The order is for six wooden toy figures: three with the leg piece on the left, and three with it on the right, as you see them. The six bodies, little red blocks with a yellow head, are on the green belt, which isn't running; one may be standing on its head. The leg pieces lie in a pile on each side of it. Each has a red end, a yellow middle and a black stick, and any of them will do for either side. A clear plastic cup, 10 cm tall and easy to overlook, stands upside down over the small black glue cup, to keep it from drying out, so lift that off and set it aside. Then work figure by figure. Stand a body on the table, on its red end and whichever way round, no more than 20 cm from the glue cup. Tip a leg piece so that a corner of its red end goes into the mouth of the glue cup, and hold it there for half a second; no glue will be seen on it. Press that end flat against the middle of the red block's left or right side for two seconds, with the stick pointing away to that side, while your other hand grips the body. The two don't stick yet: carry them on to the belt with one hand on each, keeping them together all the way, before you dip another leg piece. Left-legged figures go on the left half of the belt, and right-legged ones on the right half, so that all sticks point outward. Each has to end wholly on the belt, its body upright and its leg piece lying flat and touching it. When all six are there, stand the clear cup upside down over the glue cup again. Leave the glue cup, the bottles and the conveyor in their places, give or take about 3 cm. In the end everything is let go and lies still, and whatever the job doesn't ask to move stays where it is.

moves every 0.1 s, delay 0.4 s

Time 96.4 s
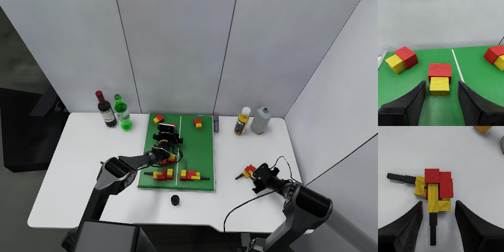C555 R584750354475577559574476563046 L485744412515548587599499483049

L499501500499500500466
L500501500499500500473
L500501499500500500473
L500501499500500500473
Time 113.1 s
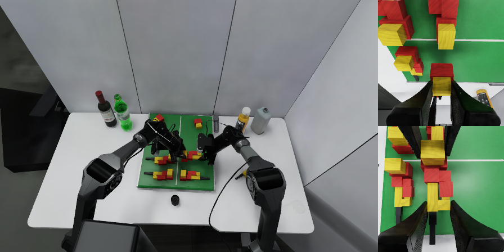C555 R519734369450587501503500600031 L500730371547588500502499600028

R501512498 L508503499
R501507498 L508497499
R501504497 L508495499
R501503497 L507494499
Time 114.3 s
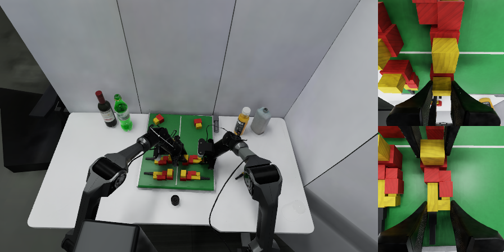C555 R520745370450586502503500600031 L501740372548588500503498600028

L503496500
R498500499 L503497500
R498500499 L502497500
R498499499 L502498499
R498500499 L502498499
R498502499500500501490 L500500500
R498505499500500503490 L497501501501500500490
R499506500500500504490 L496502501
R499507500499500504490 L495503501500499501490
R499506500 L495503501
R499504500 L495502501
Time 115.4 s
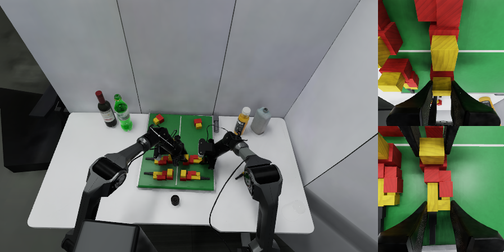C555 R521745370449586502503499600031 L502739372548588500503498600028

R499503500 L496502501
R499503499 L496503501
R499502499 L496503501
R499502499 L496502501
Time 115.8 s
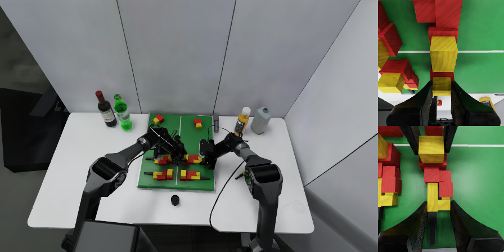C555 R521746370447584503503499600031 L501739372548588501504497600028

R498502499 L496502501500499500523
R496502499 L496502501500499500523
R497501500 L497502501500500500519
R502501501 L494506500
R506501503 L493507499
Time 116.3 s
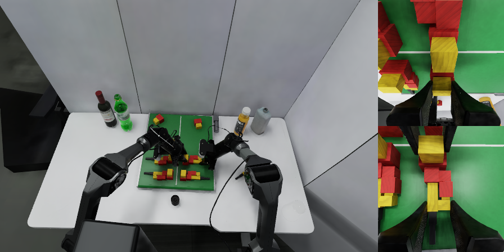C555 R520746370446584502504500600031 L501739372548588501503497600029

R506501503 L493507499
R506501503501500498523 L494506500
R506501503501500498523 L495504501
R506501503501500499519 L497503501
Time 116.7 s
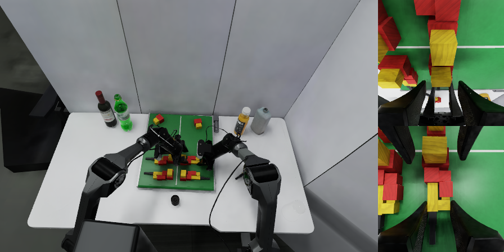C555 R518747369445583501503500600031 L502738372550587502503496600050

R505499503 L498502500
R504498503 L499502500
R503498502
R502498502
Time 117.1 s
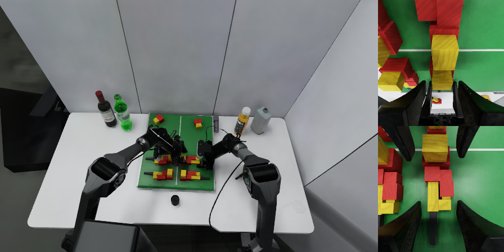C555 R518747369445584501503501600051 L501739372550587502503497600050

R502498502
R501498502
R501498501
hold
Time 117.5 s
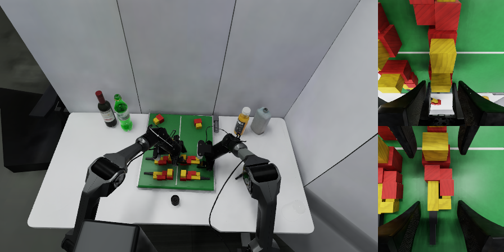C555 R518747369445584501503501600052 L501739372549587502502497600050

hold
hold
hold
hold
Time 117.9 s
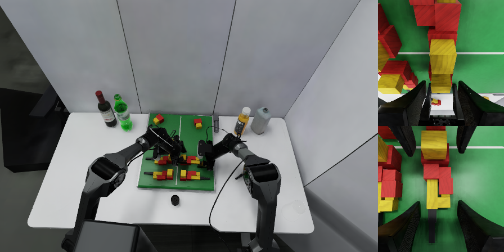C555 R519747370446584501503501600053 L501739372549587502502497600050

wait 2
R501498499 L500497500
R502495499 L499495499
R506484499 L496484498
R509476498 L492474498
R519471493500499492500 L487466502504504499500
R527471490501497486500 L483463508508508499500
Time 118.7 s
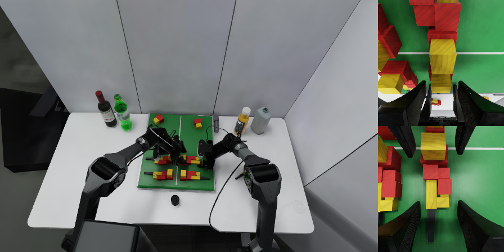C555 R519746370446584502503499600053 L501739372549587502503497600050

R543482486504495471500 L478471520517518498500
R554492483507492460500 L474480528525527497500
R564502481510490451500 L473488535533534498500
R568508480511488448500 L474491539536537498500
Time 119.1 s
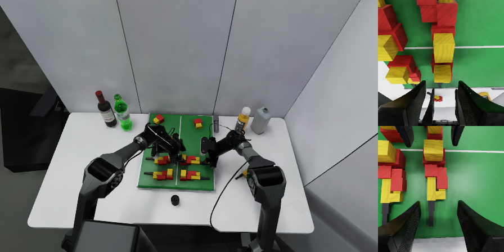C555 R523739370449586504502497600053 L499733372549587502505495600050

R571512482512485447500 L475494541539537500508
R572512486513482448500 L476497543541536502508
R568513489512479453500 L476499544542535504505
R563513491510477458500 L475500544543535506500
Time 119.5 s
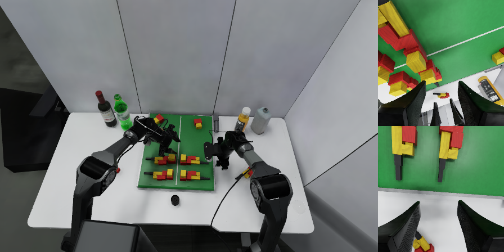C555 R540735364490599508489490599053 L491728381553584508534470589050

R547511494506480469500 L475500544544534509500
R532508496504483479500 L475500544544533511500
R515505498502490489500 L475501544545531513500
R506504499501495495500 L474502544545530514500
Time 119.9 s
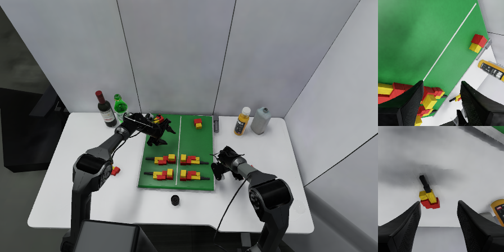C555 R564740357542588522463494593053 L483728394559579520565440547058

R502503499 L474503543544529517500
R501503498 L474503543544528519500
R501503498 L475503541542525520500
R501503498 L476503540541523521500
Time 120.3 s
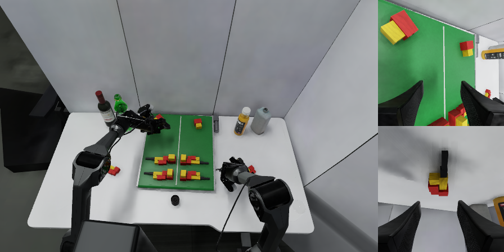C555 R574742356555576534446501584053 L476729407562572532578439487058

R501503498 L480502532532517517500
R501503498 L485501524524512513500
R501502499 L491498514513506506500
L495496508507502502500
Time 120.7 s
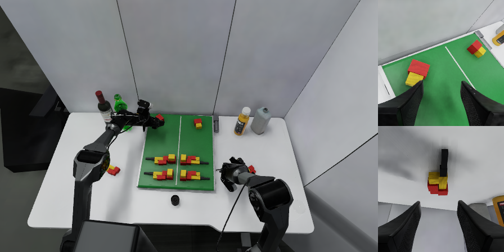C555 R574742356556575535446501584053 L469733419562565544574472438058

L497495505503499499500
L498494504
L498495504
L499495503
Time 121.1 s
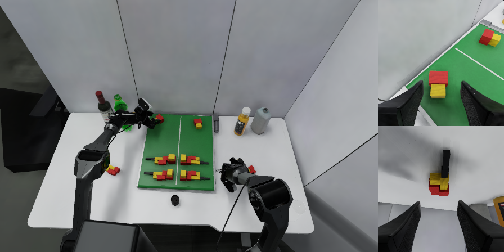C555 R574742356556575535446501584053 L465735426560562550564499424058

L499495503
L499497502
L499498501
L499498501
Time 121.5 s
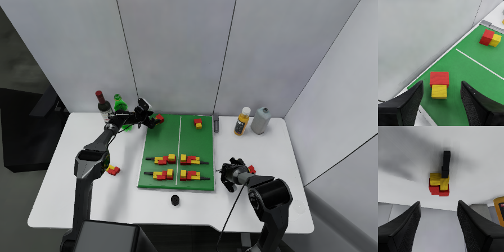C555 R574743356556575535446501584053 L465735426561561551564500424058

hold
hold
hold
hold
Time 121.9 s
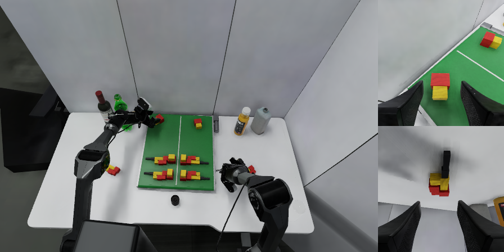C555 R574743356556575535446501584053 L465734427561560552565499424058

L503505502
L506511505
L510521509
L512531510
L515531508
L515528506
L512518503
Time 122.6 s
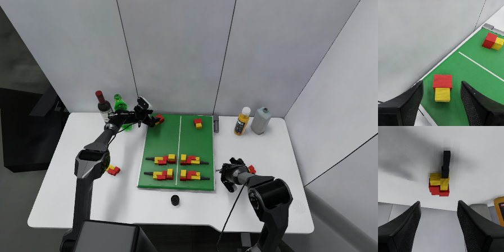C555 R574743356556575535446501584053 L464735428560559553566501425058

L508510500
L505506498
L504505498
L504505498
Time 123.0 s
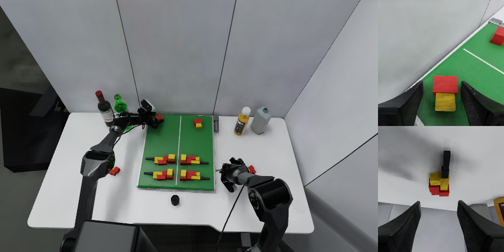C555 R574743356556575535446501584053 L467743432561559553566500425058

L504505498
L503505498499501501460
L502504498500501501460
L501503499500501500460
L501502499500501500463
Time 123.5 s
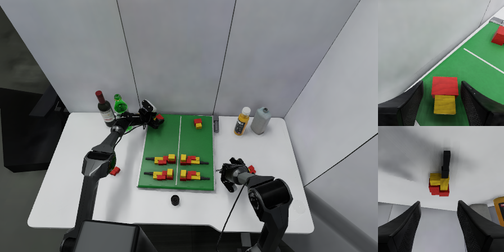C555 R574743356556575535446501584053 L468744432561559553566500425058

L501502499500500500463
L500502499500500500463
hold
L500502499
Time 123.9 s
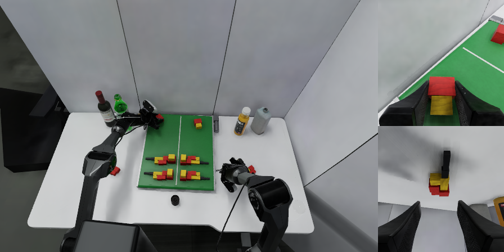C555 R574743356556575535446501584053 L469744432560560553566500425038

hold
hold
hold
hold
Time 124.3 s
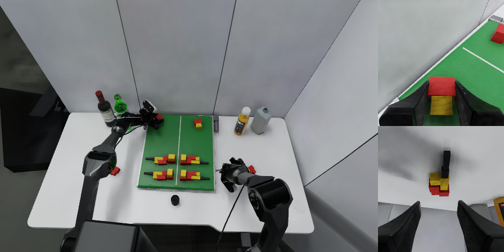C555 R574743356556575535446501584053 L469744432560560553565501424038

hold
hold
R502506501 L500495499
R504513503500500501500 L500489499
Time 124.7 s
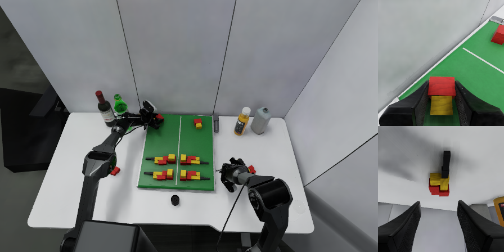C555 R574743356556575535446501584053 L469744432560559553566500425038

R507522506 L503475495499502502490
R510528508 L505460491500503504490
R510527507 L513447474501509510490
R508524506 L521441460503513516490
R504515503 L529447443504520523490
R501508501 L533454433505523527490
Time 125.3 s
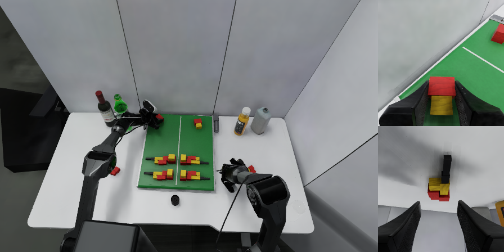C555 R576747357556575535446502584053 L469743431559561552566501425038

R500503500 L534464426506526530490
L533471423508528532490
L532479423510530533490
L532484423511531533490
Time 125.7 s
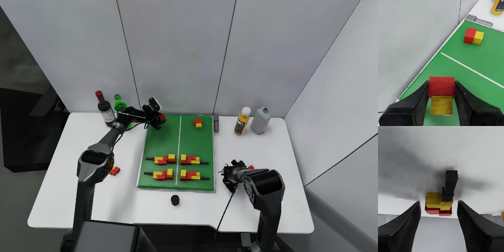C555 R579754359556575535446502584053 L475727417555571545551514415038

L531493424512533534490
L531499425513534534490
R500500499499500501460 L530508427514536534490
R500500500499500501460 L529513429515537534490
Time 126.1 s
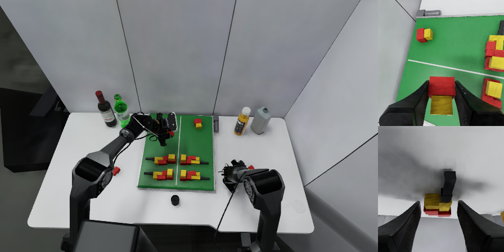C555 R578754359555575535445501584053 L487720390541585534510533406038

R500500500499500500462 L528520432516538533490
R500500500500500500466 L528524435517539533490
R500500500500501501466 L528530439518540532490
R500500500500501501466 L528536441519540532490
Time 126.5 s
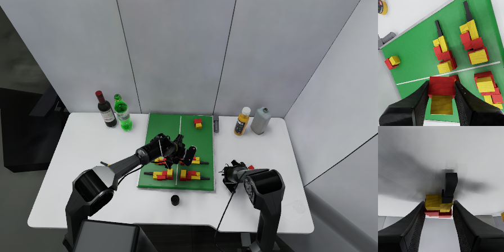C555 R579754359555576535445501584037 L497723362521592533457539419038

L525542447519538529490
L523544452519535527490
L517541468515525519490
L512538481511517513490
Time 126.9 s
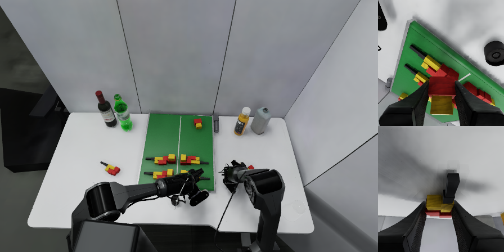C555 R579754359555576535445501583035 L507733338507590543413527458038

L506526495507507506490
L503517502504503501490
L504506504503500499490
L504501504
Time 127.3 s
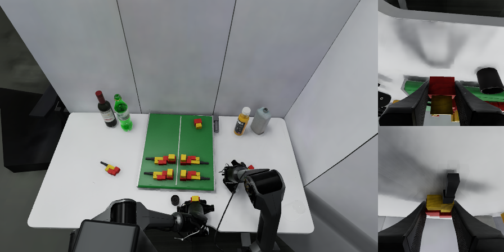C555 R579754359555576535445501584035 L513749321502583556400504499038

L503501503
L503501503
L503500503
L503500503
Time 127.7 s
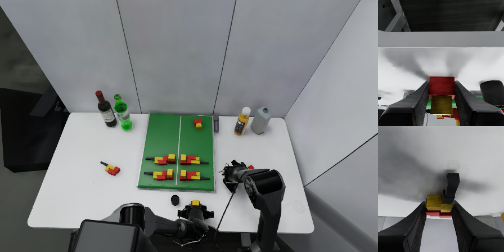C555 R579754359555576535445501584035 L513755320502580559400500503038

L503500503501500499518
L502500502500500499518
L501501502500500499516
L502497502
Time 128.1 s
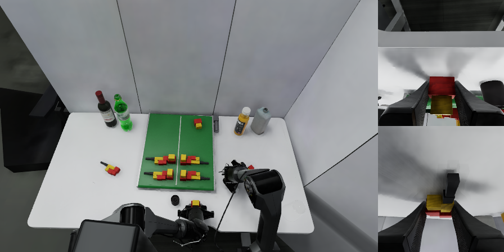C555 R579754359555576535445501584035 L513755321502580560400500503038

L502497502
L501497501
L501497501
L501498501
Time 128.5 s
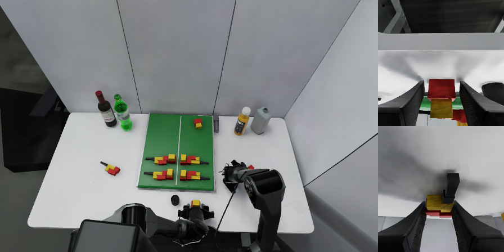C555 R579754359555576535445501584035 L513756321502580560400500504055

L501498501
L501498501
L501498500
L500498500
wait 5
L499498499
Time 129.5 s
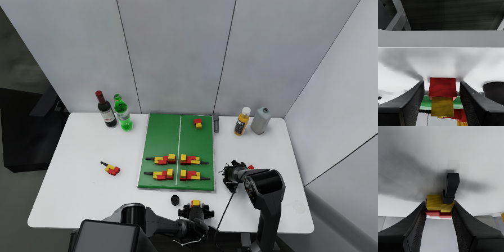C555 R579754359555576535445501584035 L513755321503580560400501503055

L499495498
L498485493
L497477489
L496465486
L495458484500499503500
L495461488500499503493
L496467491500499503493
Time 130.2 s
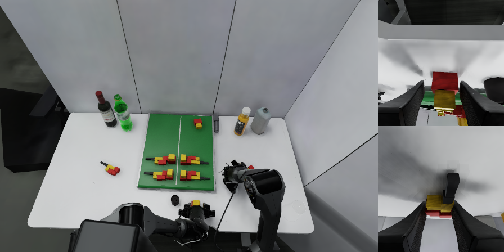C555 R579754359555576535445501584035 L514752321505579561400503504055

L496482494
L496493495
L497499495
L498500496
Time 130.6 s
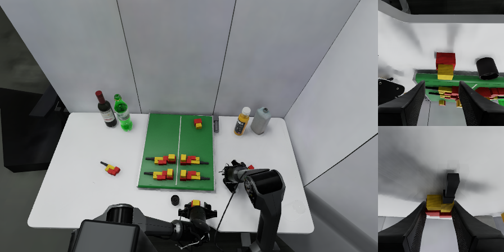C555 R579754359555576535445501584035 L514739318505579561400503504050

L498500496
L498500496
L498501496
L499501498
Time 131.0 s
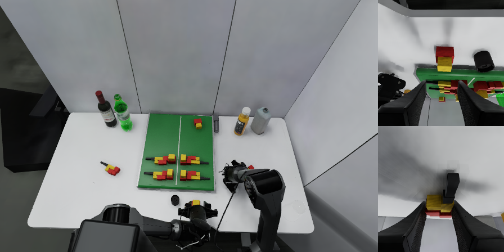C555 R579754359555576535445501584035 L514736317504579561400502503049

hold
hold
hold
R500494500 L500507503
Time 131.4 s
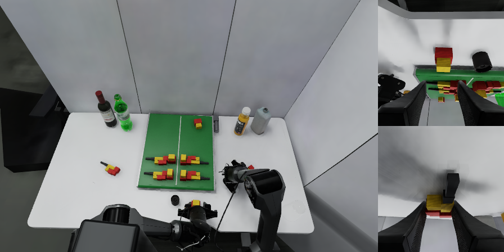C555 R579754359555576535445501584035 L513736317503579561400501503049

R500488500 L500514505
R498476499501501501490 L500524509
R495465500503502502490 L500532514
R482462495507509508490 L500532515
R471464490510515515490 L500529514
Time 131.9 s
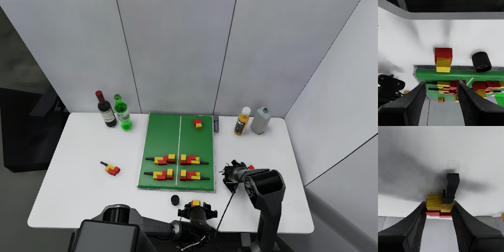C555 R579754358555576534445501584035 L513736316502579561400500503049

R454472483513524524490 L500519509
R443479478514531531490 L499511506
R437484475513536535490 L499506503
R435486474511539537490 L499505503
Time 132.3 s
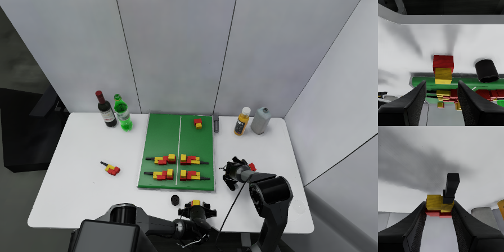C555 R575745358551579535450494587035 L514744319502580561400500502049

R435487473506540538490 L499505503
R434487473503541538490 L499505503
R433488473498542537490 L499505502500501500460
R432489474495542536490 L499503501500501500460
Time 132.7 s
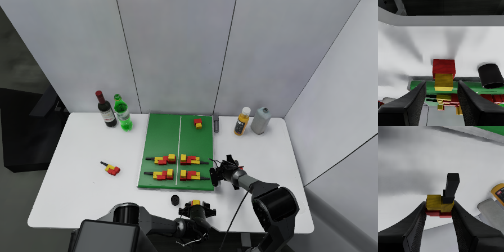C555 R556739352533588533487469594035 L514746320502580561400500503049

R432490473491542534490 L500502501500500500466
R432491472487542533490 L500501500500500500473
R432492472482543531490 L499501500500500500473
R432494472479543529490 L500501500500500500473
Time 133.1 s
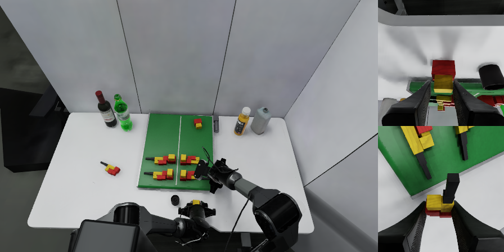C555 R534736345509596527542472586035 L514747321502579561400500503031

R434496473476541525490
R436497473475539522490
R450498479479530516490
R463498483484522512490
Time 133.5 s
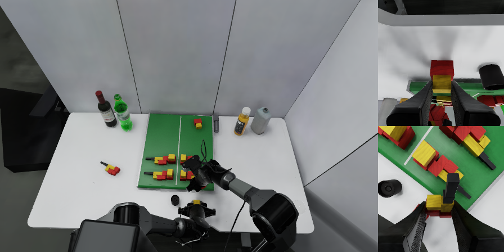C555 R512733338484597516583504556035 L514747321503579561400501504028

R478498490491511506490
R488498495496505503490
R493498498
R496499498
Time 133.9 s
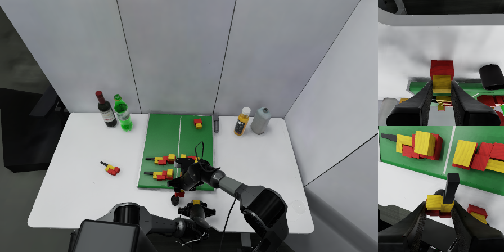C555 R494733332466594504593534514035 L514747321503579561400501504028

R496499498
R496499498
R497499498
R498499499
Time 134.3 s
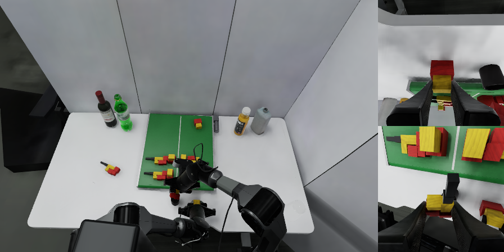C555 R491733331462593501593538505035 L514747321503579561400501504028

hold
hold
hold
hold
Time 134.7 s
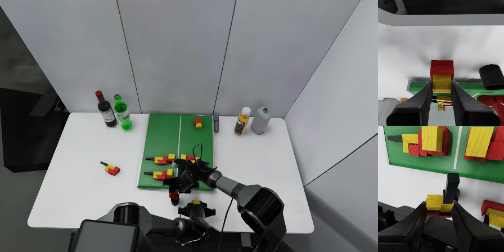C555 R490732330462593501592538506035 L514747321503579561400501504028

R501504500
R500508500
R500514500
R501519500
R502520499
R503518499
R503512499
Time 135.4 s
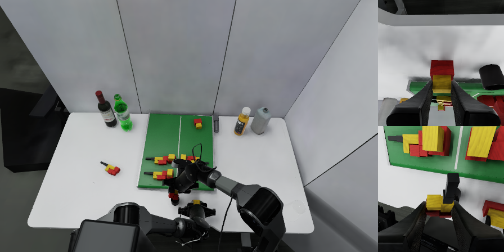C555 R489733331462592501592538505035 L514747321503579561400501504028

R503507499
R503504499
R504504499
R503503499
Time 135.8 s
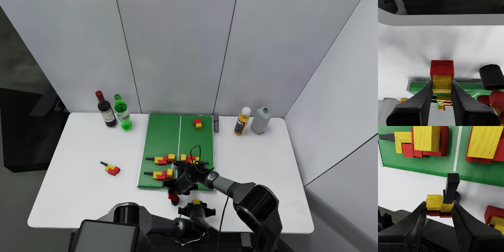C555 R489738331462592501592538505035 L514747321503579561400501504028

R502502500
hold
hold
hold
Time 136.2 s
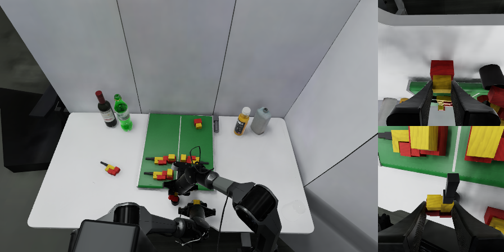C555 R489739330462592501592538506035 L514747321503579561400501504028

hold
R500495500501501500490
R501489500
R513481505498508501490
R525473511496514503490
R547476515490526506490
R563482515486535508490
R569492508481543511490
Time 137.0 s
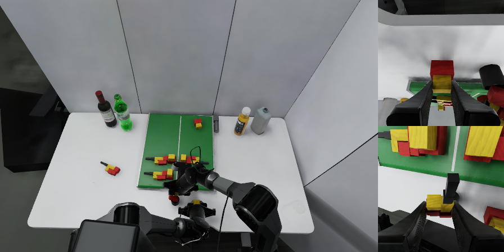C555 R490739331461592502592539505035 L514747321503579561400501504028

R569498501480546513490
R560506491478547514490
R552511485477546514490
R539520480474544514490
